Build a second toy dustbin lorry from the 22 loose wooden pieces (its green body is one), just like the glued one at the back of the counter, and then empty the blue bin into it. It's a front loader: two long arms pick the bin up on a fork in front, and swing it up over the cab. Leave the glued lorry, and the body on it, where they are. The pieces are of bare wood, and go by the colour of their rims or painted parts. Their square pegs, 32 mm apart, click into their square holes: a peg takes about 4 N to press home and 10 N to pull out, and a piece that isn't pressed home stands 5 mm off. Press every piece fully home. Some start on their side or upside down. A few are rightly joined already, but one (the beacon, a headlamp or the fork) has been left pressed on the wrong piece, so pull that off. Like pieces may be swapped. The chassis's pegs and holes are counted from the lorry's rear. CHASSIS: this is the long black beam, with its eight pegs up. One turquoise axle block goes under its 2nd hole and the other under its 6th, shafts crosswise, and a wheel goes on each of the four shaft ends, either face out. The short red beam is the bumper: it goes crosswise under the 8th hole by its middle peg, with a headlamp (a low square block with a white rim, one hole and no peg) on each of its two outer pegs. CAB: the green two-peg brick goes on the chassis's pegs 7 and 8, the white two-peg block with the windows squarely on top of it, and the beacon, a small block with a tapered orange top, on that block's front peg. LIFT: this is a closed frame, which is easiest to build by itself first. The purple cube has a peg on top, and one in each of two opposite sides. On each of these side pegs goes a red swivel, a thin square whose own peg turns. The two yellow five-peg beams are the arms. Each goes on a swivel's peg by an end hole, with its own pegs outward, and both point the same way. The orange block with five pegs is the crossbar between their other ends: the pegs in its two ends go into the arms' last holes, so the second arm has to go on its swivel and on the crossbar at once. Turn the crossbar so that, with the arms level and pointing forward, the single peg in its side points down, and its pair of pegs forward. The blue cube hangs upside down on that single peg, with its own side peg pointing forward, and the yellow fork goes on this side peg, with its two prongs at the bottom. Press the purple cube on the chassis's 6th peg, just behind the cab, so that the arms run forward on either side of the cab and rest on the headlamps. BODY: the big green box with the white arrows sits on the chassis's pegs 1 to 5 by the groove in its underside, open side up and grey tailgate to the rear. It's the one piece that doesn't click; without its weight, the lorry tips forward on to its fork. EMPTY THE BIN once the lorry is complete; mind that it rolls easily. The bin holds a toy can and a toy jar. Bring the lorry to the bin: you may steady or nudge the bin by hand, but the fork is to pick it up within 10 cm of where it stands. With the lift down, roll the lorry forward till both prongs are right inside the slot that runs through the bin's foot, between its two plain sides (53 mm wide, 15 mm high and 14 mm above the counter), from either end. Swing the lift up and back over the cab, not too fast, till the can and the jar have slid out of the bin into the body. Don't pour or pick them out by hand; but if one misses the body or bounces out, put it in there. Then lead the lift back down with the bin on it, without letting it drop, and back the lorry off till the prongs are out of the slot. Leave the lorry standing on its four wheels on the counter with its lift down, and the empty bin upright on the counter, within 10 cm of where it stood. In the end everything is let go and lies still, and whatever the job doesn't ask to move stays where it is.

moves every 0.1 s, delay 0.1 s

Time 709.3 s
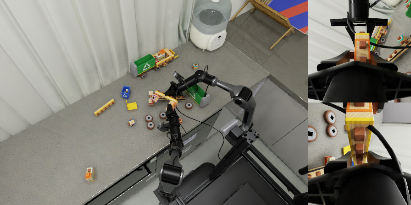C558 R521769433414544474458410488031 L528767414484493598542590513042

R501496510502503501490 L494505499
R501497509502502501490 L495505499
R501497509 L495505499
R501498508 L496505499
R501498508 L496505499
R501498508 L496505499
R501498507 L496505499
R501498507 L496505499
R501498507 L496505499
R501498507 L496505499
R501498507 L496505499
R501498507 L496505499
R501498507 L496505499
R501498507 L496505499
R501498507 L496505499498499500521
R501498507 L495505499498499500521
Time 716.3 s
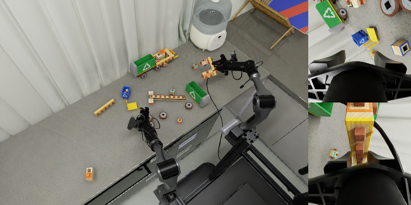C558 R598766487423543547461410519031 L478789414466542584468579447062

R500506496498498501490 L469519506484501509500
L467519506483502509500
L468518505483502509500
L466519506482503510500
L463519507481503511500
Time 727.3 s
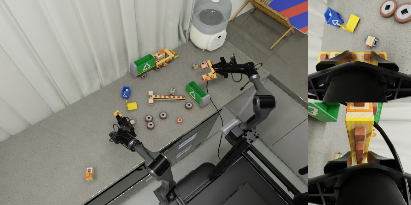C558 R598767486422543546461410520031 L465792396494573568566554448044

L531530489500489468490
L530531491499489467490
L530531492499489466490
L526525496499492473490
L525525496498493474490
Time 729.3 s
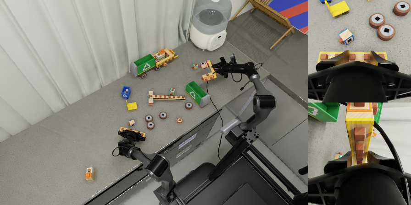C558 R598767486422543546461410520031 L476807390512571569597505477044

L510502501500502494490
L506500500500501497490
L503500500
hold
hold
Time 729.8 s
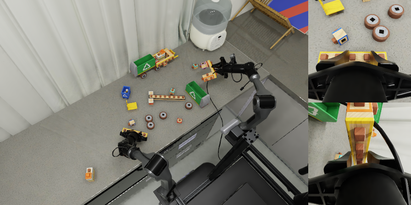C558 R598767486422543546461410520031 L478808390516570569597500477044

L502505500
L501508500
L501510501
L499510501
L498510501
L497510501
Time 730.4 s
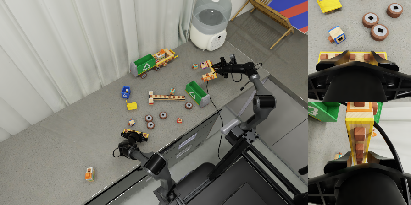C558 R598767486422543546461410520031 L479811390518570569597498477044

L497510501
L497508501
L497505501
L497503500
L498502500
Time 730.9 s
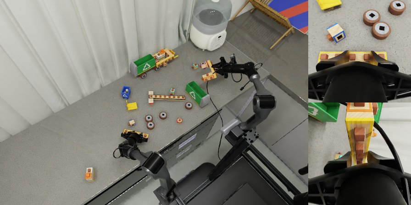C558 R598767486422543546461410520031 L479813390518570569597498477044

L498502500
L498502500
L498501500
hold
hold
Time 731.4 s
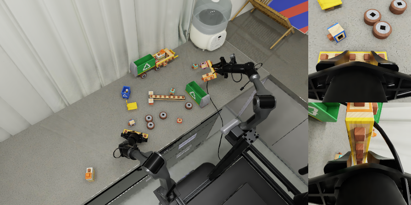C558 R598767486422543546461410520031 L479813390517570569597499477044

hold
L500500500500500500514
L500500500500500500510
L500500499500500500508
hold
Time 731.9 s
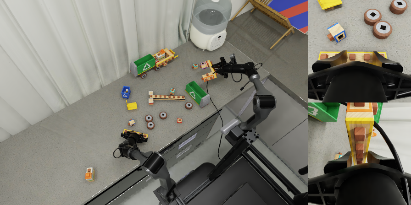C558 R598767486422543546461410520031 L479813390517570569597500477054

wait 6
L498492492
L496484484
L496478478499502501500
L497476475498503502500
L499482483495508506500
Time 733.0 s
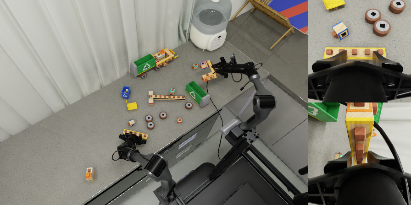C558 R598767486422543546461410520031 L477808384516571569597501477054

L499488492493513511500
L499493498491515514500
L500496501491516515500
L500497502491516516500
L499497503491516516500
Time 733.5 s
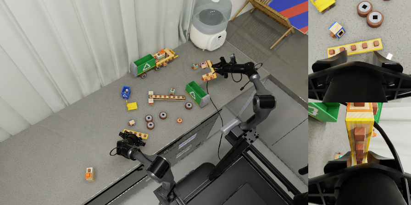C558 R598767486422543546461410520031 L477806382516580557589513457054

L498498503491515517500
L497498503491515517500
L495499504490515517500
L494499505491515518500
L493499505491515518500
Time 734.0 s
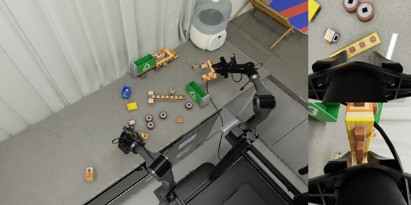C558 R598767486422543546462410520031 L479805383510590542571523433054

L493500505491515519500
L492500506491515519500
L491499506491515520500
L489499507492515520500
L489498507492515521500
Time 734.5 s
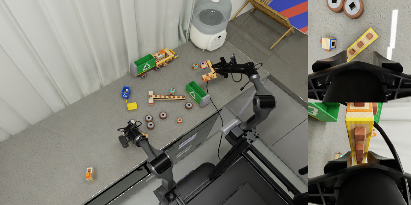C558 R598767486422543546462410520031 L480806384501596530551525417054

L488497507492516521500
L488497508492516521500
L487496508493516521500
L486496509493517522500
L486495509493517522500
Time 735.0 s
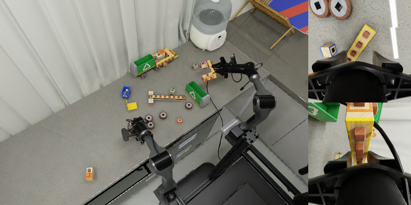C558 R598767486422543546462410520031 L480807385488597519526521406054

L486494510493517522500
L486493510493518523500
L485492510494518523500
L485492510494518523500
L485492510493518523500
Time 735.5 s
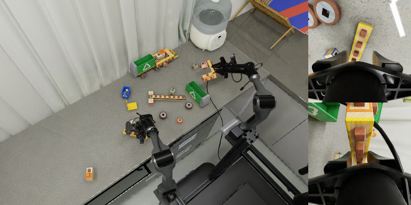C558 R598767486422543546462410520031 L480807387471595512500513401054

L485494509493519523500
L485494508492519523500
L485493507495514518500
L485492507498510514500
L486492506500506510500
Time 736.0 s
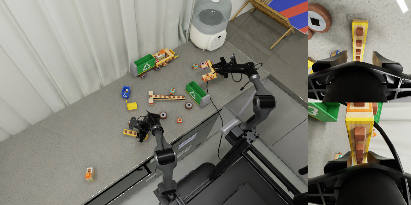C558 R598767486422543546462410520031 L480808388458590509482501402054

L486492507501505509500
L487491507501505509500
L487491507501505509500
L488492507502505507500
L491494506502503506500
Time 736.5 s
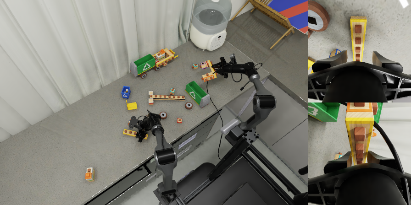C558 R598767486422543546462410520031 L478807388454589509479500402054

L494496504501502504500
L496497501
L498499500
hold
hold
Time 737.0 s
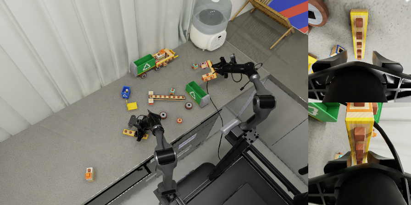C558 R598767486422543546462410520031 L477806389452587511477500403054

L498508500
L496515501
L494519502
L493518501
L494514501
L495511500
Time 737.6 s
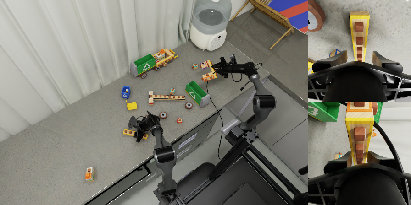C558 R598767486422543546462410520031 L475812390452587512476500403054

L496510500
L496509499
L496509500
L496509500
L496507499
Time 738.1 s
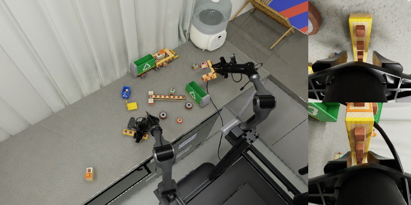C558 R598767486422543546462410520031 L474816390452587512476500403054

L497504498
L498501498
L499500499
L499500499
L499500498
L499500499
hold
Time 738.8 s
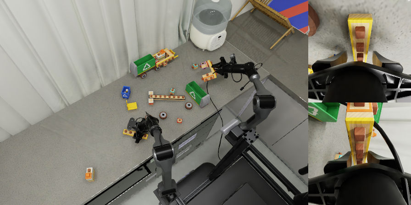C558 R598767486422543546462410520031 L474816390452587512477500403054

hold
L500500499500499500460
L500500499500499500460
L500500499500500500461
L500500500500500500470
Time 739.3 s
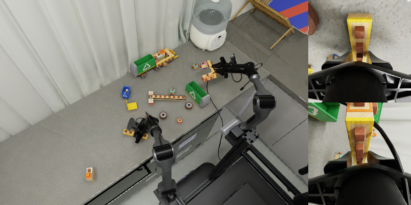C558 R598767486422543546462410520031 L474816390451587512477500403030

L500500500500500500470
L500500500500500500470
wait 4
L500487499
L500474499
L507462501500508498490
L514455503500516497490
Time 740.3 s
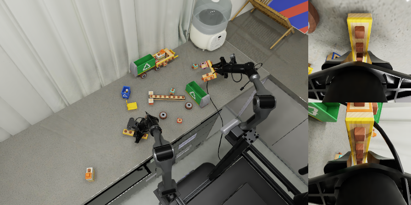C558 R598767486422543546462410520031 L474812390452587512476500403030

L524460505500522496490
L531468507499524495490
L538476510500525495490
L542480512500525494490
L544483513501525494490
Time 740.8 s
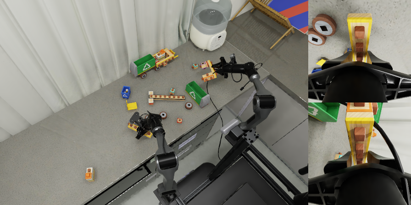C558 R598767486422543546462410520031 L487800391465591523445500417030

L546485513501525494490
L547487514502525494490
L548488515502526494490
L549490515502526494490
L550491515502525493490
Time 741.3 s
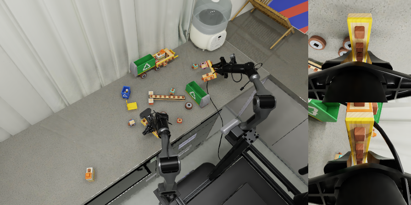C558 R598767486422543546462410520031 L504797394481594530420503440030

L551492515502525493490
L551493515502525492490
L551495515502525492490
L551497515502525492490
L551500515502525492490
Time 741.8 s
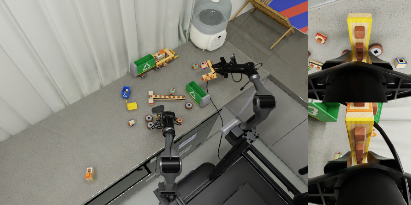C558 R598767486422543546462410520031 L519796397497595531406507467030

L548501514502523492490
L537499512503517492490
L533499512503515493490
L531499512503514493490
L531499512503513493490
